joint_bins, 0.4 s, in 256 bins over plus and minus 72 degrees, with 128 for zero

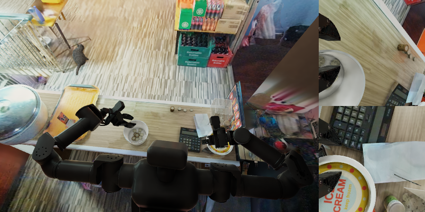R joints -33 -92 36 -141 -149 45 -66, 281 -268 88, 23 4 -97, 18 -98 0, 49. L joints -38 89 -44 -125 65 37 -34, 384 235 88, 22 -64 -74, -88 -46 14, 47. Camera -113 21 1192, 50 3 -87, 8 -100 0

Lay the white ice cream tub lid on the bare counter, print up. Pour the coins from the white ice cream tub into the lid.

129 130 129 128 128 128 126 11 129 127 127 129 127 127 128 8
